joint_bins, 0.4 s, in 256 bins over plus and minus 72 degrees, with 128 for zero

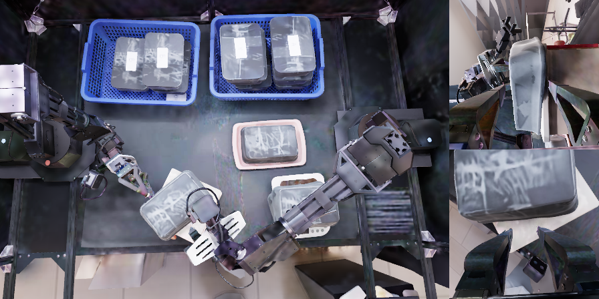R joints 36 32 -24 -35 71 104, -237 48 145, 31 48 -82, 55 -80 -25, 31. L joints 8 13 71 -118 87 -95, -155 181 131, -82 -58 0, 0 -1 -100, 59. Camera -208 -14 952, 20 -1 -98, -3 -100 1

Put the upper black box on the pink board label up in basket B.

121 124 136 129 116 118 125 128 128 128 128 128 128 255
